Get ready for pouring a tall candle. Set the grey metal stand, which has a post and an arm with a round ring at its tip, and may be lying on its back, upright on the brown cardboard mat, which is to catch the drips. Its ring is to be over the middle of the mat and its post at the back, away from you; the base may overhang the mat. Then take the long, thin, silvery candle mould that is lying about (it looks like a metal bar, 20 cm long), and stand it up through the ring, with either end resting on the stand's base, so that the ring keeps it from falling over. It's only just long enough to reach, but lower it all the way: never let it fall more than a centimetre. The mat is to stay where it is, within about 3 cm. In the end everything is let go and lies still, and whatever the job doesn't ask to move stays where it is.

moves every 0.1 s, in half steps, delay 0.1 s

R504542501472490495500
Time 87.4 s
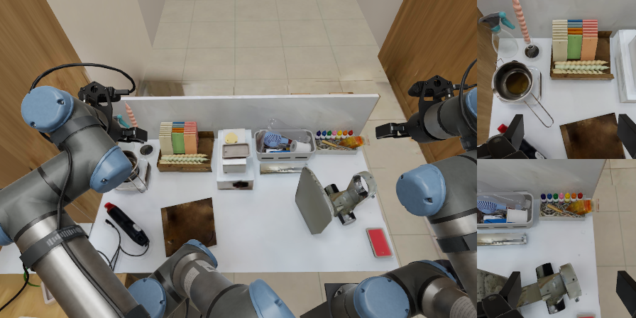C555 R602649372499587550600501500087 L421651372501588547600499501088

R508586503443482490500
R511614506423476487500
R510612504425476487500
R512610504425476487500
R512610504425476487500
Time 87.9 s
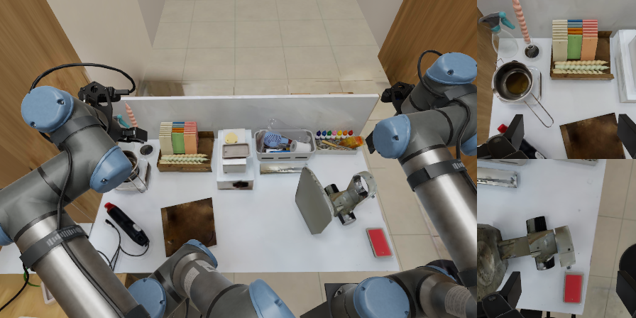C555 R604669372502600505599497516087 L421651372501588547600499501088

R512608504431478488500
R510604504437480489500
R506590503461488493500
R504580503480494497500
R502546500
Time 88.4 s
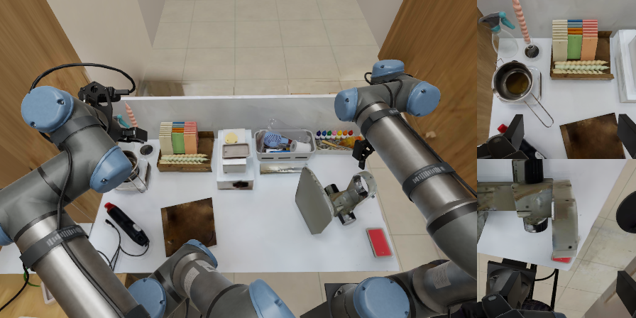C555 R606692373512591461595501531087 L421651372501588547600499501088

R502520500
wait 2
R500506500
R500514498
R500520498
R499522496
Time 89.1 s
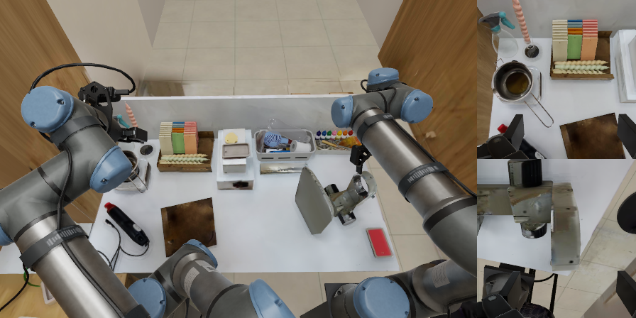C555 R606698373512591460595501531087 L421651372501588547600499501088

R498522498
R499522496
R501520496
R501520494
R501518492
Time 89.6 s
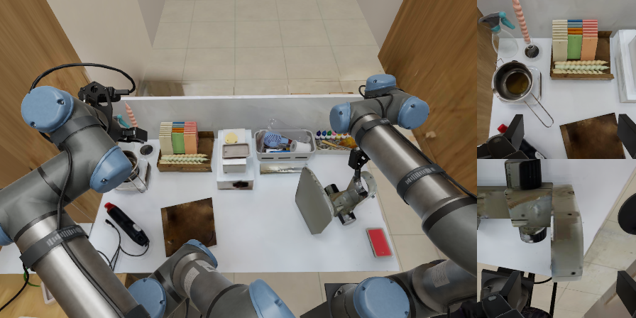C555 R606703372513591460595501531087 L421651372501588547600499501088

R501518492
R502518490
R503518492
R504518490
R503518492
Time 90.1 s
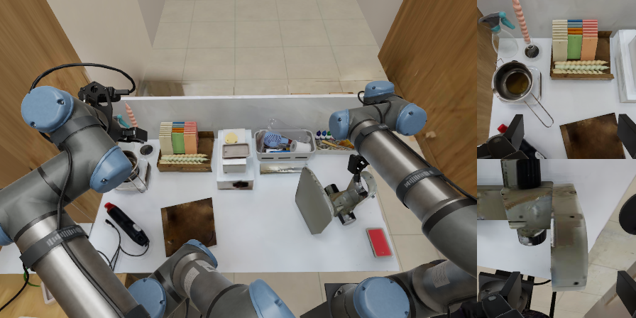C555 R607707370513591460595501531087 L421651372501588547600499501088

R501512494500500500460
R500504498500500500460
R500500500500500500460
R500500500500500500460
R500500500500500500460
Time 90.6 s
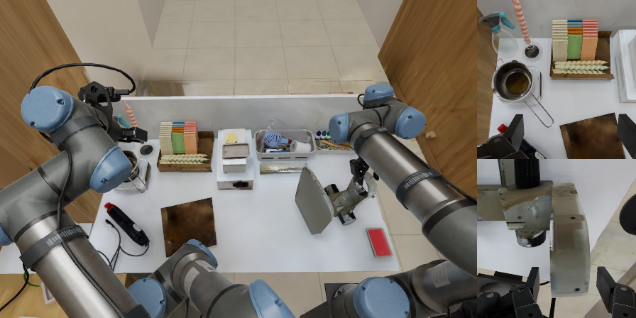C555 R607709370513591460595501531047 L421651372501588547600499501088

R500500500500500500460
R500500500500500500463
R500500500500500500466
R500500500500500500466
R500500500500500500466
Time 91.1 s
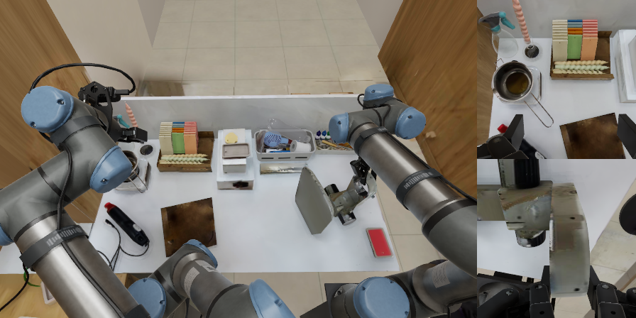C555 R607709370513591460595501531034 L421651372501588547600499501088

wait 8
R487482496504500490490
R475464494507500481490
R457442491512500467490
R451434490513500462490
R441430488515500458490
R439434488515500458490
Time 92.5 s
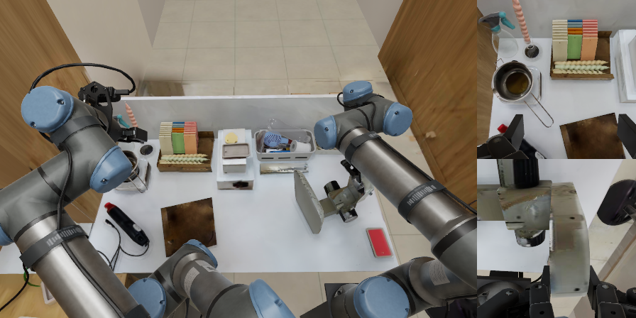C555 R599699367531588465593479531034 L421651372501588547600499501088

R433440487515500456490
R431442486515500456490
R425448486515500456490
R422452483516500454490
R414464482516498454490
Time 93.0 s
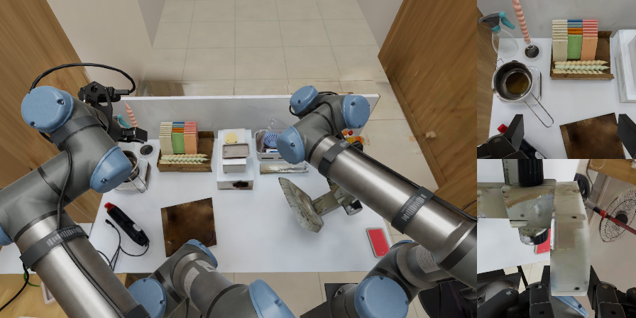C555 R583686364561575475579445526034 L421651372501588547600499501088

R412470479516498454490
R409490477516500454490
R409502475516500454490
R409520473515500456490
R411526473513500460490
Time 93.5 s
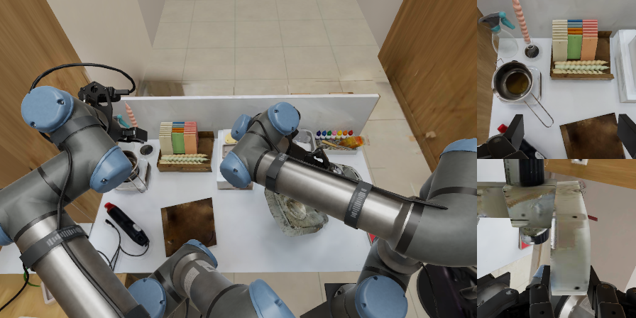C555 R561683358586548484551415516034 L421651372501588547600499501088

R416534472513500460490
R417534472513500462490
R423536475512498464490
R429538478512500467490
R436538481509500471490
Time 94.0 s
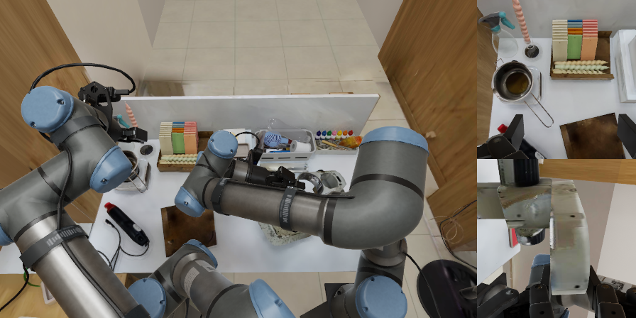C555 R542691352597522487523403508034 L421651372501588547600499501088

R442534482509500473490
R454530484508500477490
R462528487508500479490
R471522489505500485490
R473518491504500487490
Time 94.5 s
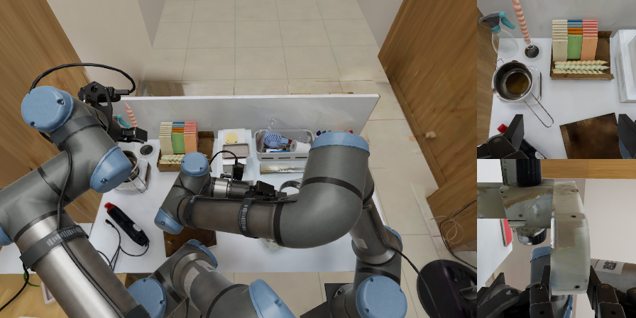C555 R533698349599506488506400502034 L421651372501588547600499501088

R485510495501500492490
R492504497
hold
hold
hold
R500500498500500500528
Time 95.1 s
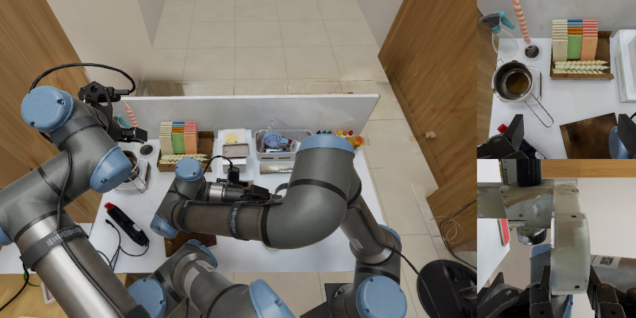C555 R530700348599502488502400501034 L421651372501588547600499501088

R500502500500500500528
R471500503500500500528
R440500508500500500523
R434490509490510512510
R452480510482518523500
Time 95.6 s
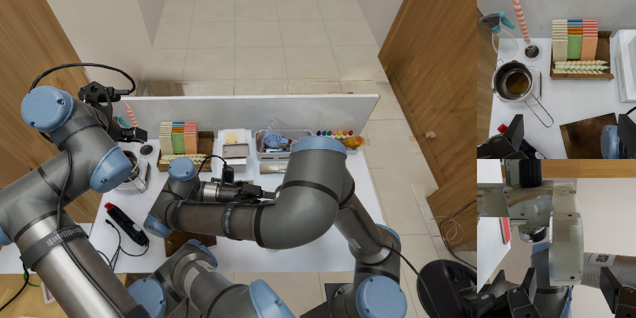C555 R524700349599502487502400501062 L421651372501588547600499501088

R480464511471530542500
R492456511465536549500
R511460522464534559500
R515470531469526564500
R533484546478516571500
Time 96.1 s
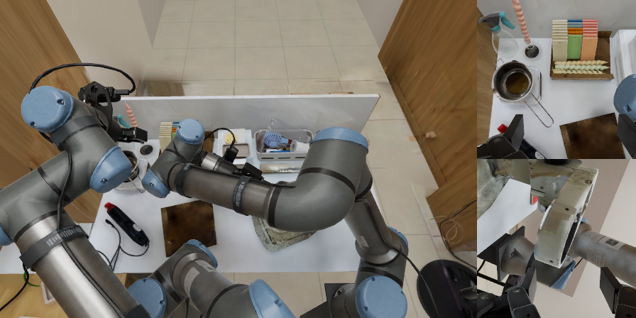C555 R521691353585533459544413522062 L421651372501588547600499501088

R539492555483510576500
R552502565488504581500 L552514494497478495500
R553504570490502584500 L605528489492458488500
R555506572492502584500 L645538484488442486500
R555506572492502584500 L643538483488442486500
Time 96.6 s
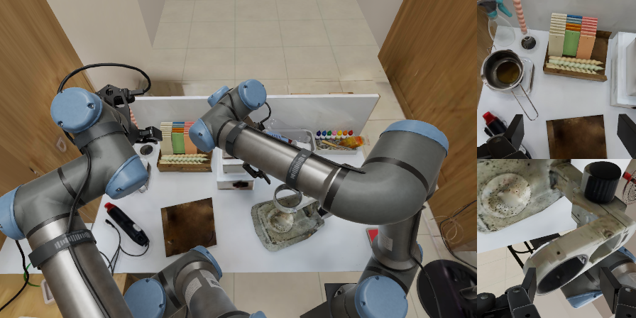C555 R530691366553569450585454527062 L432654371497590544598495517088

R555510570496500583500 L641538483490442486500
R556512568501498579500 L641538483490442486500
R554520564508494576500 L641538483490442486500
R553526562512490573500 L642538485488442486500
R554536556519484568500 L643538483488444484500
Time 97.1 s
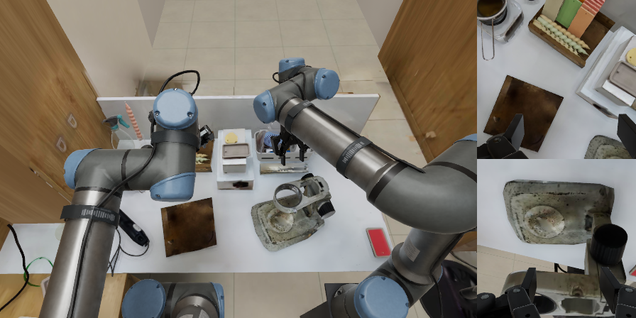C555 R543695381503587450595514529062 L465662367489594533579488561088

R554542554524482565500 L643538483488442486500
R555550548532480562500 L643538483490442486500
R555556546539480559500 L642538485490442486500
R554564539550480555500 L643538483490444486500
R555570538554482552500 L643536483488442486500
